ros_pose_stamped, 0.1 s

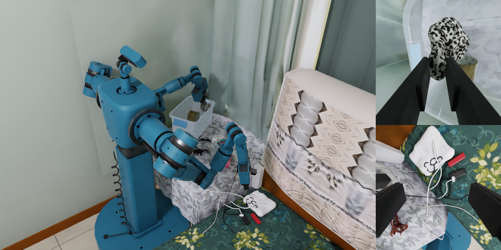R 385 -418 169, 25 -1 -97, -66 -73 -16, 72. L 679 301 190, 38 17 -91, -82 -39 -41, 17. Camera -543 -1209 1314, 48 67 -56, 81 -59 0
right_pose: {position: {x: 0.3852, y: -0.4183, z: 0.1688}, orientation: {x: -0.924, y: 0.362, z: -0.118, w: 0.042}}
right_gripper: {position: 0.0720}
left_pose: {position: {x: 0.6788, y: 0.3013, z: 0.1905}, orientation: {x: -0.824, y: 0.525, z: -0.116, w: 0.176}}
left_gripper: {position: 0.0170}

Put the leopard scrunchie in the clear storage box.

right_pose: {position: {x: 0.3854, y: -0.4183, z: 0.1690}, orientation: {x: -0.924, y: 0.362, z: -0.119, w: 0.042}}
left_pose: {position: {x: 0.6778, y: 0.3042, z: 0.1361}, orientation: {x: -0.825, y: 0.525, z: -0.113, w: 0.178}}
left_gripper: {position: 0.0000}
